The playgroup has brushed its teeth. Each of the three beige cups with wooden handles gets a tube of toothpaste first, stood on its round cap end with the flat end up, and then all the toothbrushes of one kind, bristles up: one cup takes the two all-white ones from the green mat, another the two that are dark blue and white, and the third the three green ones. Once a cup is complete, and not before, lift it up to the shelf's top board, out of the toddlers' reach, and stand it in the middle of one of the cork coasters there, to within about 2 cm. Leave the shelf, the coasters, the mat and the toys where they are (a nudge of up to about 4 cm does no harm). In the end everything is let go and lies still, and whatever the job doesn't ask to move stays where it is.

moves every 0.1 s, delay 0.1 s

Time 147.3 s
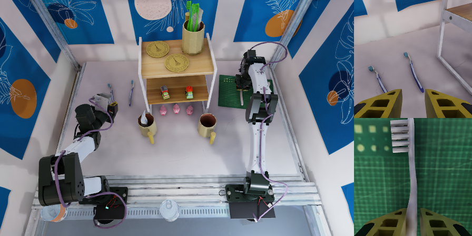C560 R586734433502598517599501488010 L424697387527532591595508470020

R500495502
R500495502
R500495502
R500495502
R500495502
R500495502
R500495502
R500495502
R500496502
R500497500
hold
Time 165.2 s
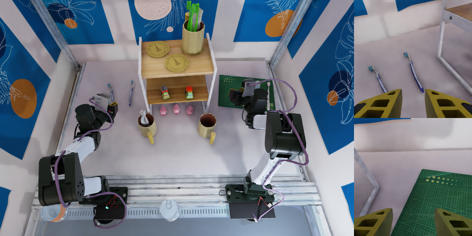C560 R572708415474533591596517521039 L423697387527532591595508470020

R526517519486508494500
R528522519483509493500
R528520521483508493500
R532521515481509491500
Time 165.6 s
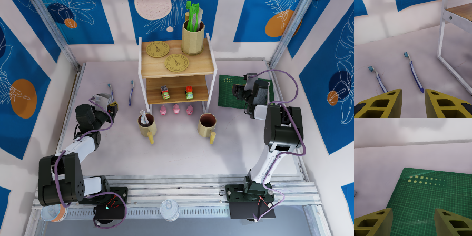C560 R578712424483543588598515512039 L423697387527532591595508470020

R534524508477510490500
R538525499474511489500
R540526490472511489500
R544524477470511490500
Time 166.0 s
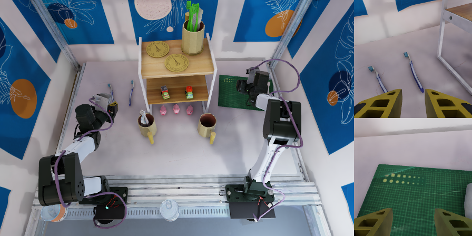C560 R588716429498561579600507497039 L423697387527532591595508470020

R547522469469511490500
R549518467468510492500
R550514467468510494500
R536512471474507496500
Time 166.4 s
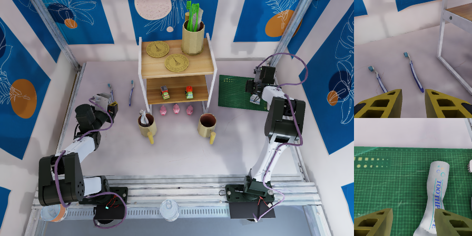C560 R601718425510575565599499486039 L423697387527532591595508470020

R533512474474505498500
R529511478474504499500
R527508484476503500500
R526508482477503500500
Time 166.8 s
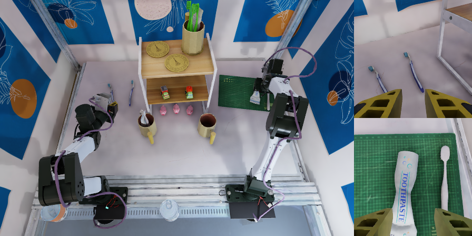C560 R611719426516585551598494480039 L423697387527532591595508470020

R521509480478502500500
R517510482479502501500
R512509481481501501500
R510509480482501501500
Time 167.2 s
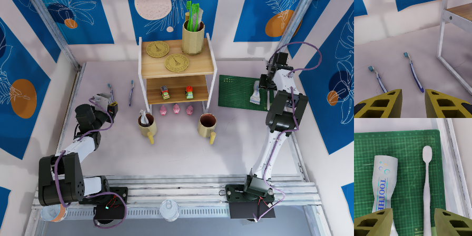C560 R617720427518590540597490477039 L423697387527532591595508470020

R509508479483500502500
R510508481483500502500
R509507481485500501500
R508509480484500501500
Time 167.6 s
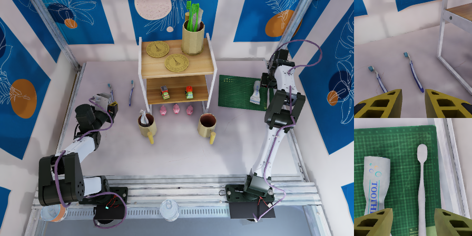C560 R619721428519593533597489477039 L423697387527532591595508470020

R507509479484500501500
R506507480486499501500
R504507477487499502500
R502505476489499502500
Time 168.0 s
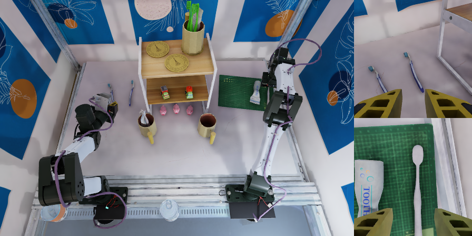C560 R620722428519594527596487477039 L423697387527532591595508470020

R503503480491499502500
R503502482492499501500
R503502482492499501500
R503502484493499501500
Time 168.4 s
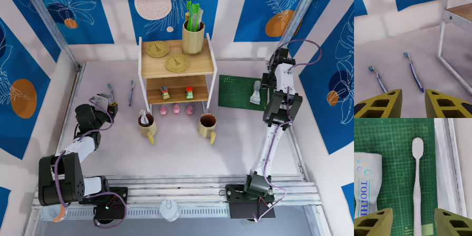C560 R620722426519595524597487478039 L423697387527532591595508470020

R501501488494500501500
R499501492496500501500
R498502496
R498503497
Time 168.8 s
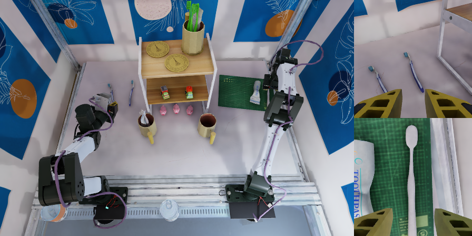C560 R621722424518596520597487478039 L423697387527532591595508470020

R498502499
R499502500
R499502500
R499502500
R499502500
R499502500
R499502500
R499502500
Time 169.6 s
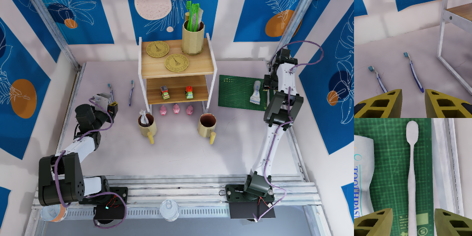C560 R621723423518596519597487479039 L423697387527532591595508470020

hold
hold
R503514506
R506527512500499500500
R506528513
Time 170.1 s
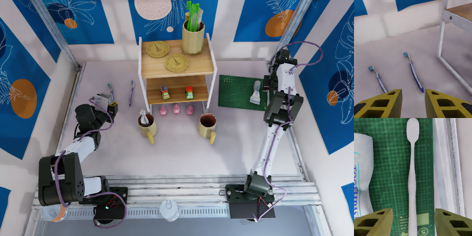C560 R621726423517597517597487479039 L423697387527532591595508470020

R507522517
R509510520505499498500
R510502523508499498500
R509502520507499498500
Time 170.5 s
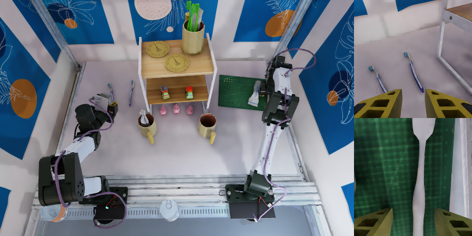C560 R622736425516598514597487480039 L423697387527532591595508470020

R507504514506499498500
R507507513505499499500
R506509512505500499493
R506511512505500499493
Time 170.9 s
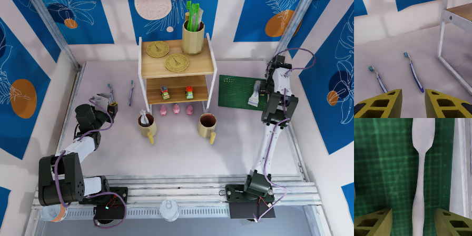C560 R622736426516598515597487480037 L423697387527532591595508470020

R506511511505500499490
R507510511505500498493
R508510510504500497500
R510510510504500497500
